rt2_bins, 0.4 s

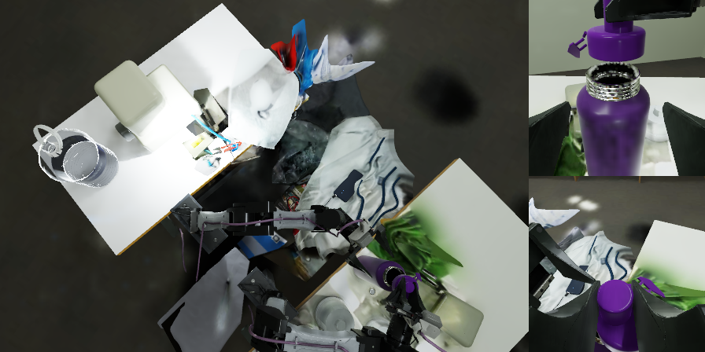R 340 -373 335, 93 36 -7, 36 -93 -3, 29. L 337 -306 257, -5 -95 31, -100 6 1, 87. Camera 153 -1 1256, 12 12 -99, 72 -69 0

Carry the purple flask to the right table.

0 128 128 129 127 129 128 255 128 128 128 128 128 128 0
